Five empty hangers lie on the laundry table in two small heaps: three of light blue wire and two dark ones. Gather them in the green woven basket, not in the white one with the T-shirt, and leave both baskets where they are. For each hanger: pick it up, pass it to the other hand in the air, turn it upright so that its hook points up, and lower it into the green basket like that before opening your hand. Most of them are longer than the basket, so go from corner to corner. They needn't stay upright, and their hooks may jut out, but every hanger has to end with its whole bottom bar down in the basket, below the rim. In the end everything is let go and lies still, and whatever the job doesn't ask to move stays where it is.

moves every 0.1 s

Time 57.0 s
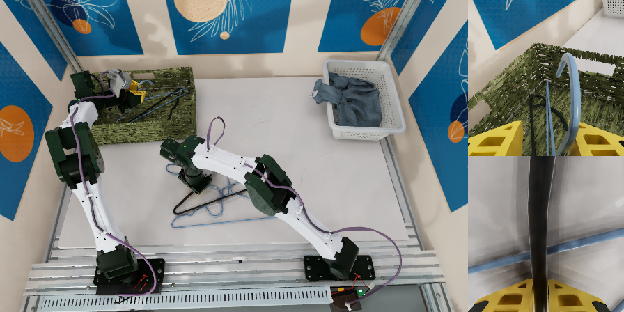C560 R465743363495600497575502434007 L418704440576527558558512419029

R503507500500500498494
R503507500
R503507500 L500498500
R501497501501500500494 L493492495
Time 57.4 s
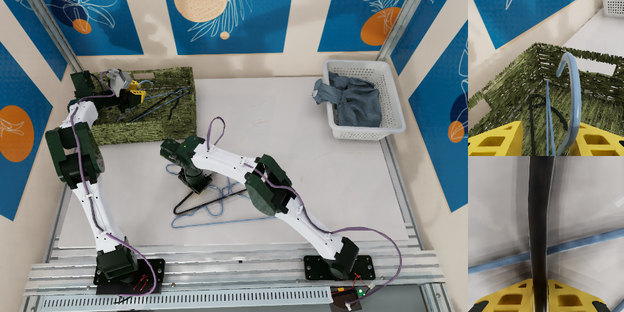C560 R465743363495600497575502434007 L418704441576528558558511419029

R499487502502500502494 L486488489
R496469504504500506494 L481478482499500499500
R494451506507500509494 L478467476498500498500
R489433509511500514494 L493455475494502496500
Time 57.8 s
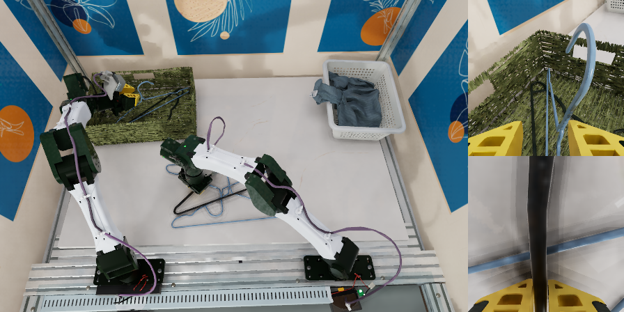C560 R466742363495600498575503434007 L411705437575532558560505420029

R483414513516500518494 L510442475492504494500
R484422513515500517494 L518444479496505494524
R479429517518499517494 L525446478494505493524
R475440519521499516494 L532451477490505491513
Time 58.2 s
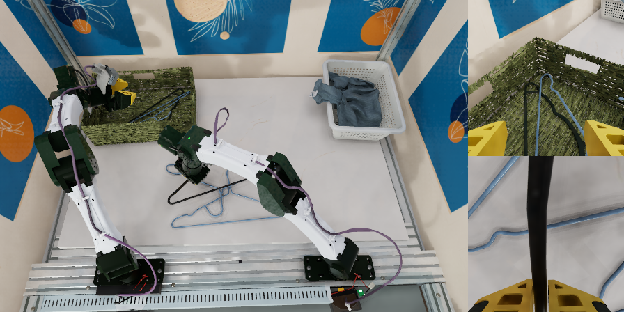C560 R463727367484598510574518435007 L411696434576535555560497420053

R469443524525498517494 L537453476487505490500
R464437526528498519494 L539452475485504489500
R471440521523498517494 L530458478489503491500
R471437523523497517494 L528459478489502491500
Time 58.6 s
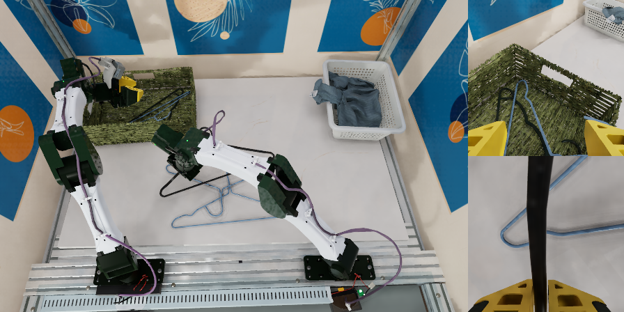C560 R456722373477593527572535441007 L420691431579537548557482420053

R470436526525497517494 L528461477488502490500
R473439522522497516494 L525464479491502491500
R469435525524497518494 L528461479490502491500
R466431527525496519494 L530459478490502491500
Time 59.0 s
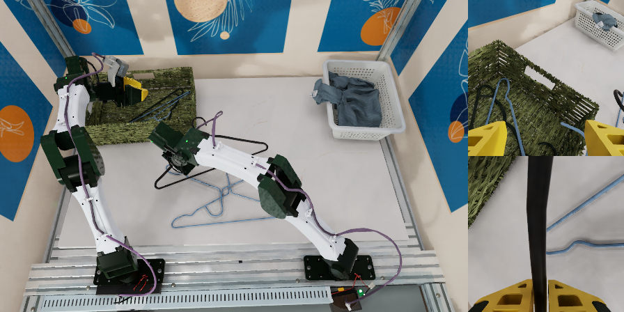C560 R451718380470587540571548448007 L425689428582538543555469423053

R470435522522497517494 L524461481493502492500
R475439516518497515494 L520464482496502494500
R474440517519497515494 L519463482495502493500
R472441518519497516494 L521462481493502492500
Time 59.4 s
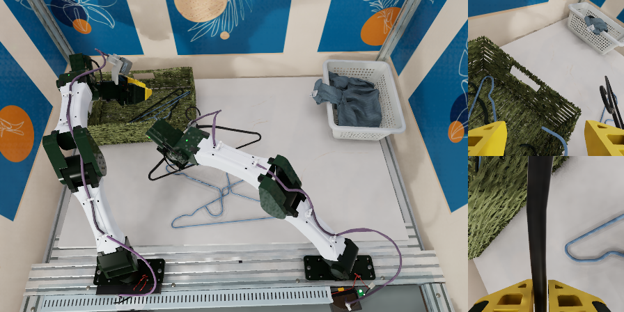C560 R446712385464579549568558456007 L429686426583539540554460426053

R471442519520497516494 L524461481493502492500
R473446517518497515494 L523464482494502493500
R473449517518497514494 L524463480492502492500
R472451518519497514494 L526458479491502491500
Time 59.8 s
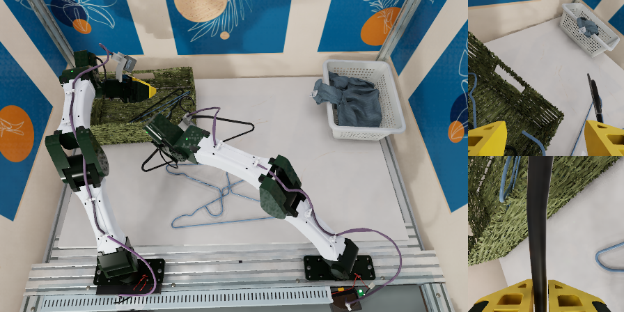C560 R442705389458570557564568464007 L433683424585540536552452430053

R474455516518497513494 L524459480492502491500
R477460513515497512494 L522462480494502492500
R481464509512498510494 L516467482496502493500
R484465506510498510494 L512469484499502493500
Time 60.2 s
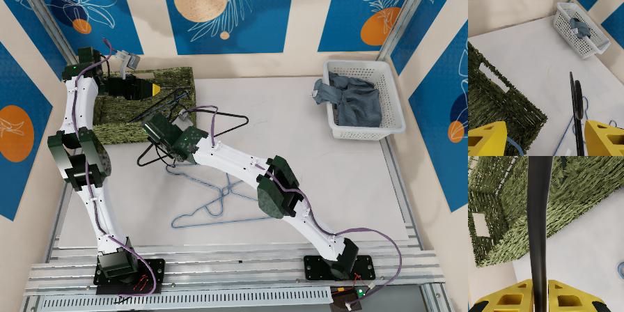C560 R438703393455564562562572470007 L437681422586540532551445434053

R487466504509499509494 L510468486501502494500
R488466503508499508494 L510470487502502494500
R489468502508499508494 L510470488502502495500
R489468502507498508494 L509470488503502495500
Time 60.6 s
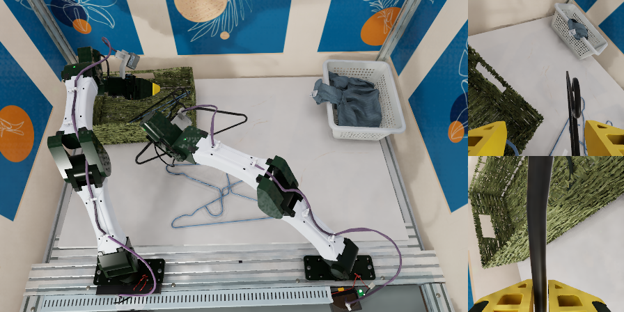C560 R437701393454562564561574472007 L437680421586539532550443434053

R490472501506498507494 L509473489503502496500
R493476500505499506494 L507479492503502497500
R495479500504499505494 L504490496
R498485500502500503494
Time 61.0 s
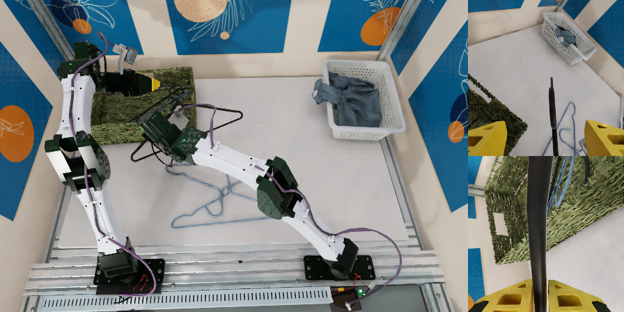C560 R435698394450557565558578476007 L440672418588535532546445431053

R501488500 L499506501
R502490500 L498507502
R503495500 L498507502
R503496499 L498506502
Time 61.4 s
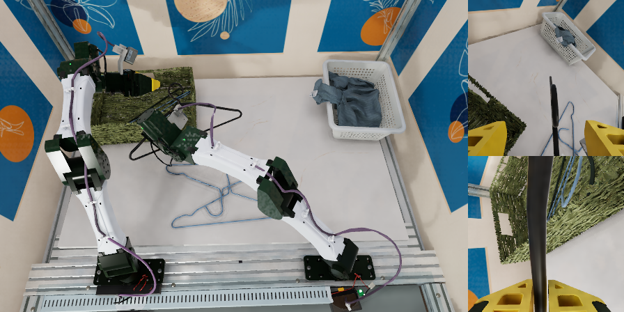C560 R434696394450556566557579477007 L440672418588535531546444431053

R503496499 L498506502
R503496499 L498506503
R503497499 L498506503
R503497499 L499506503
R502498499 L498506503
R502501499 L498505503
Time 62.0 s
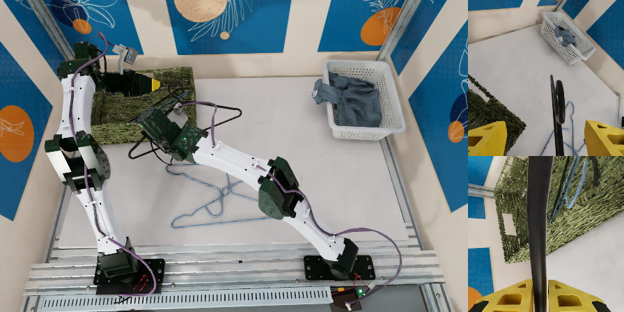C560 R434694394449555566556580477007 L440672418588535531546444431053

R502505500 L499505502
R501506500 L499504502
R501506500 L499502501
R501505500 L499502501
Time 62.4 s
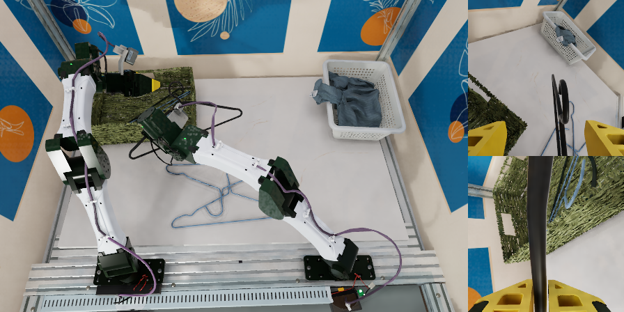C560 R435694394449556566557579477007 L440673418588535531546443432053

R500504500
R500503500
R500503500
R500503501
R500503500 L509496497501497501500
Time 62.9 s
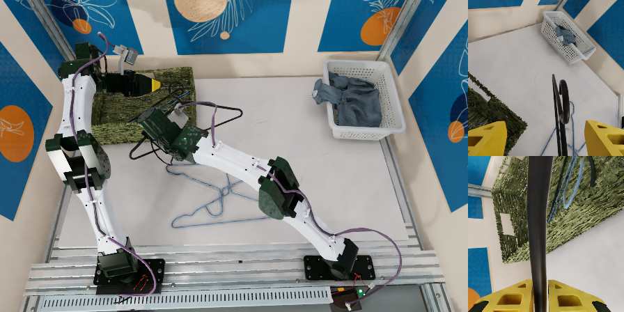C560 R435694393450556566557579477007 L440673418588535531546443432053

R500503501 L517491493502495501500
R500503501 L526493494501495501500
R500503500 L530483498506495501500
R500503500 L524478503508496501500
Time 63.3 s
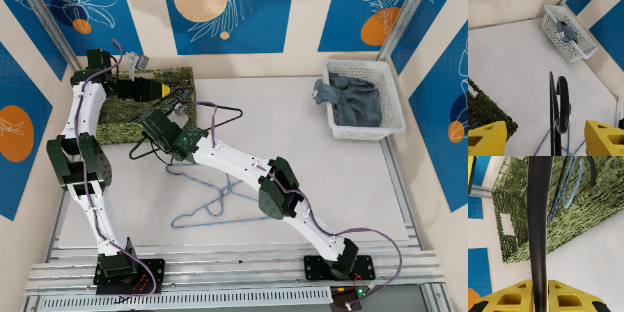C560 R435694393450556566557579476007 L447677416588537531548439436053

R500503501 L516484505506496500500
R500502501 L511488508505496500500
L510492506504497500500
L511493503504498500500
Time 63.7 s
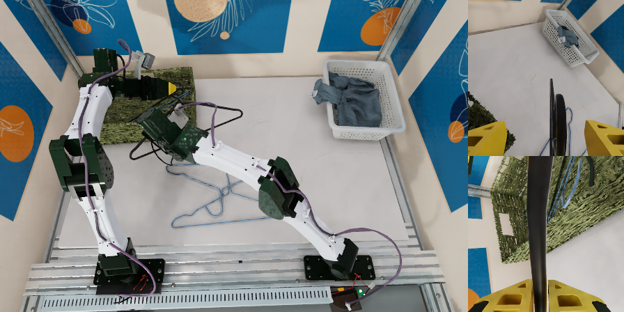C560 R435695393450556566557579476007 L450678418587536533549440437053

L510493502504499500500
L509494502503499500500
L508492501503499500500
L509493501
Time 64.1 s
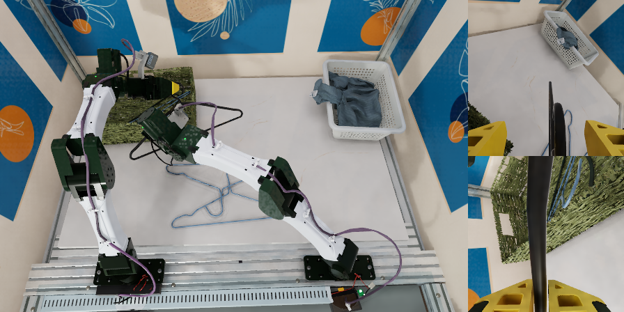C560 R435695393450556566557579476007 L453678419588535533548440436053

L507492499502499500478
L504492498502499500478
L502492498502499500474
L502492498502499500486
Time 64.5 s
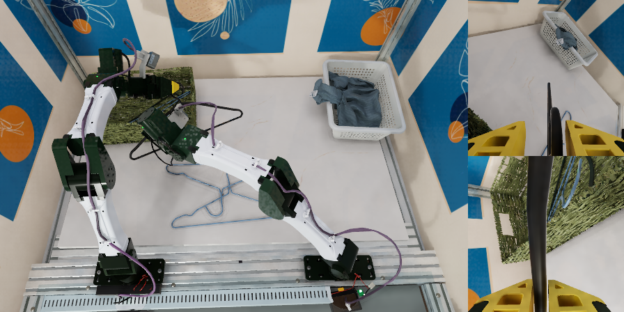C560 R435695393450556566557579476007 L454677419588535533548440436022

L502492498503499500493
L501492498503498501500
L501493498503498501500
L501492499503499501500
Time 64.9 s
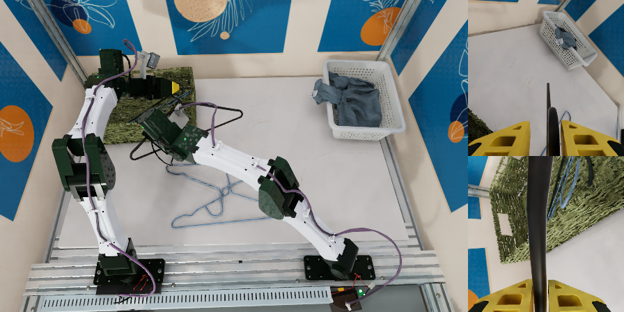C560 R435695393450557566557578476007 L454678419588534533548439436018

L501491499503499501481
L501491499502499501481
R498498499 L498494501502498501494
R498499498 L498496500501499500494
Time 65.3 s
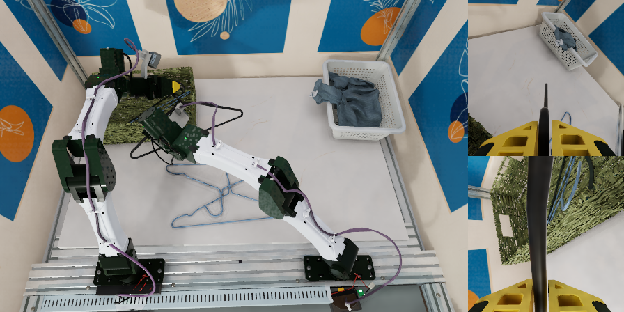C560 R435695394450556566557579476007 L455677419588535533548441435006

R498500498 L498497500501499500494
R499500498 L499497500
R499500498 L499497500
R499500498 L500497500
R499500498 L500497500
R499500498 L500497499
R499500498 L500498499
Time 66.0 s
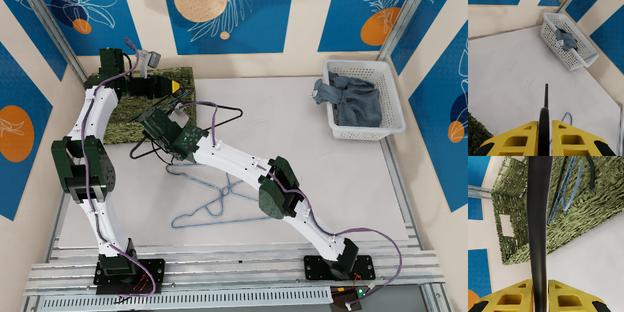C560 R435695394450556566557579476007 L455676419587535534549441435006

L500498500
R499501498
R499502498
R499502498
R499502498
R499502499
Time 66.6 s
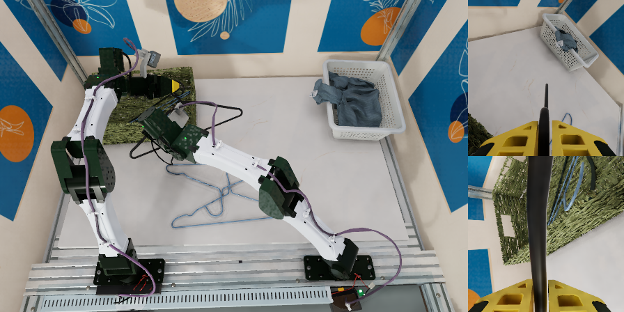C560 R435694394450556566557579477007 L455676419587535535549442435006

R499503499
R499503499
R499503499
R499503499
R499503499
R499503499
R499503499
R499503499
R499503499
R499503499
R499503499
R499503499
R499503499
R499503499500499500536
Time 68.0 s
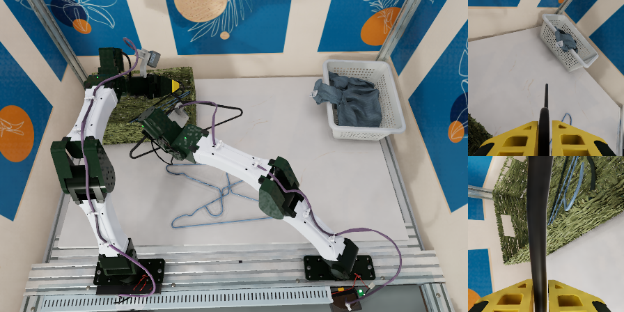C560 R435694394450556566557579476013 L455675419587535535549442435006

R499503499500499500536
R500503500500499500524
R503503505
R506503509
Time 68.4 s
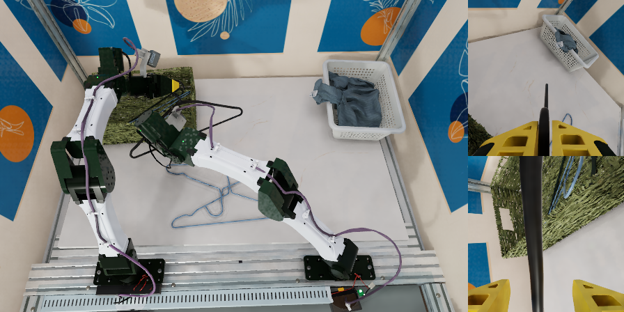C560 R433695391449556565557579477042 L455675419587534535549442435006

R505499509
R508492502
R512485496
R522479485500502501500 L497500504
